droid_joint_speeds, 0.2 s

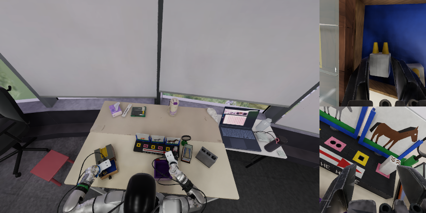R joints -21 -54 22 -36 49 51 -33, 334 -145 92, 90 11 -43, 29 -88 38, 54. L joints 27 78 12 -13 -17 21 -37, 207 330 29, 45 -9 -89, -75 -57 -33, 28. Camera -56 -62 1019, 67 3 -74, 8 -100 3

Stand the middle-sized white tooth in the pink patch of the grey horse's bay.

[0.24, -0.47, 0.77, 0.05, -1.55, -1.18, 0.39, 0.32, 0.74, 0.04, 1.17, -0.52, -0.27, 0.40, -0.35, 1.00]
